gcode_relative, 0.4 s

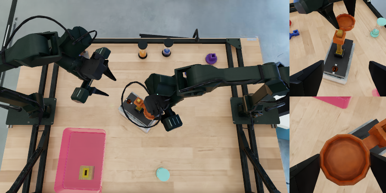R -48 -34 219, -18 47 -86, 92 38 2, 56. L 15 113 300, -27 -66 -70, -93 37 0, 55. Camera -226 -8 932, 31 0 -95, 0 -100 -1

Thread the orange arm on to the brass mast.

T1 G91 G1 X0.1 Y0.2 Z-20.1 A0.0 B0.0 C0.0 S15.2
T2 G91 G1 X0.0 Y0.0 Z0.0 A0.0 B0.0 C0.0 S55.4
